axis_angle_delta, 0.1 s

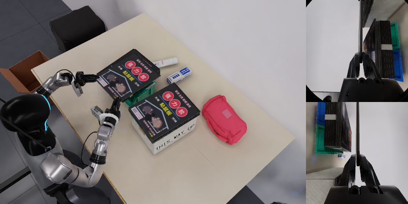R 341 32 185, 74 67 -2, 3 0 100, 7. L 325 192 185, 86 -51 -2, -2 0 -100, 7. Camera 90 -581 1151, 32 45 -84, 82 -58 0

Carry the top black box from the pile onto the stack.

right position: 0.2 3.4 -1.1; rotation: -0.19 -0.66 0.73 2.2; gripper: 0.0
left position: 0.0 3.3 -1.1; rotation: 0.04 -0.49 0.87 1.8; gripper: 0.0
